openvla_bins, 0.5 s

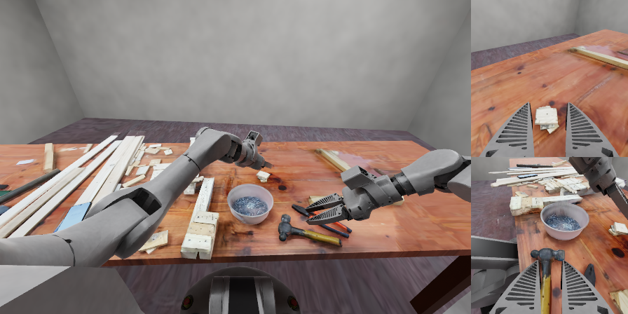R 244 188 616, -70 47 54, 27 -52 81, 41. L 125 30 861, 45 18 87, 81 31 -49, 67. Base. Camera 580, 1 -85 -53

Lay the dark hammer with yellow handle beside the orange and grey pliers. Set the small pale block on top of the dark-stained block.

150 127 119 124 128 128 90 121 132 103 127 128 129 146 128 128 128
